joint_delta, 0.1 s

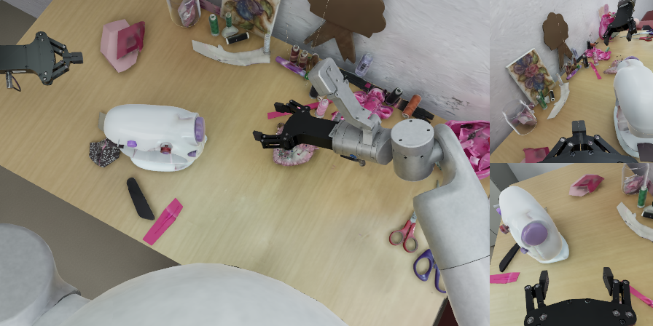R joints 42 25 -59 -82 39 30 44, 404 113 160, -3 88 -47, 96 -10 -25, 71. L joints -61 86 115 -58 -102 -55 -80, 337 474 206, 59 -77 -25, -81 -56 -20, 0. Camera 125 26 905, 24 12 -96, 46 -89 0

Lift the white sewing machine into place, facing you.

R513479490535496476530500 L546493517494451461499500
